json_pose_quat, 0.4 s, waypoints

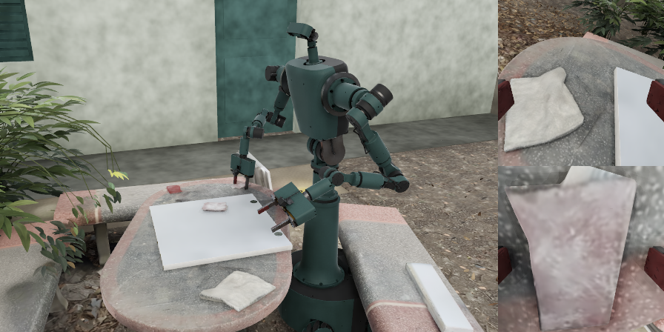R 218 -364 14, 11 4 -99, 32 -95 0, 85. L 391 427 217, 92 1 -39, 13 -95 27, 86. Camera 912 1682 902, -32 -88 -34, -94 34 0
{"right": {"position": [0.218, -0.364, 0.014], "rotation": [0.009, -0.985, -0.164, -0.059], "gripper": 0.085}, "left": {"position": [0.391, 0.427, 0.217], "rotation": [0.078, 0.825, 0.132, 0.544], "gripper": 0.086}}

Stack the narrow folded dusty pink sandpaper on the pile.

{"right": {"rotation": [0.009, -0.985, -0.165, -0.059], "gripper": 0.070}, "left": {"rotation": [0.077, 0.825, 0.133, 0.544]}}
